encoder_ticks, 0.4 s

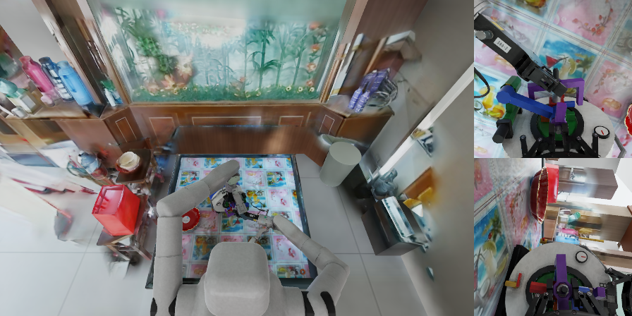R joints 37 36 -65 -77 -57 -29 -19, 459 22 111, 31 94 -13, -7 16 99, 24. L joints -112 5 130 -60 -33 -22 -70, 499 44 174, 0 -2 -100, -44 90 -1, 9. Camera -72 14 1237, 64 0 -77, 2 -100 1
2470,2461,1309,1172,1399,1713,1827,24,773,2099,3528,1363,1675,1802,1249,9

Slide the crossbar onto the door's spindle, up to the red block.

2478,2451,1309,1186,1399,1709,1828,0,773,2099,3528,1363,1675,1802,1249,0
